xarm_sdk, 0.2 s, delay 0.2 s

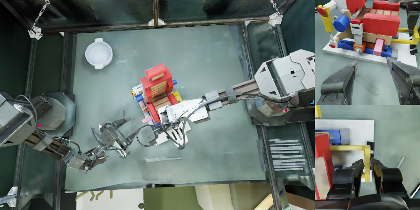R -103 -46 68, -10 -6 -99, -92 -37 11, 10. L -71 113 77, 61 -73 -31, -76 -64 3, 51. Camera -204 20 861, 26 -1 -97, -6 -100 -1
right.set_servo_cartesian([-102.5, -46.5, 68.1, 173.7, -0.9, -67.8])
right.set_gripper_position(133)
left.set_servo_cartesian([-70.6, 112.7, 77.4, 174.9, -71.9, -45.0])
left.set_gripper_position(693)

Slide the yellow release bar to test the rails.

right.set_servo_cartesian([-95.1, -43.0, 67.4, 174.4, -0.8, -68.1])
right.set_gripper_position(0)
left.set_servo_cartesian([-68.4, 114.0, 76.8, 176.1, -72.0, -46.2])
left.set_gripper_position(710)
